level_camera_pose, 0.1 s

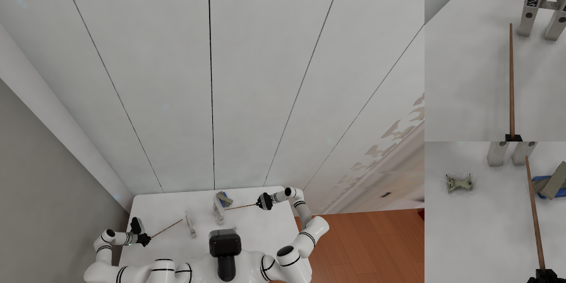R 284 1263 533, -41 89 19, -16 -28 95, 6. L -421 1272 321, 27 94 22, 53 4 -85, 6. Camera 1355, -2 75 66, 100 2 0
R571816383459589519484472595006 L395818330527594522553504415006

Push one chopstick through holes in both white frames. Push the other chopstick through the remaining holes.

R570815385455587518472467590000 L394818330531592522545506411000
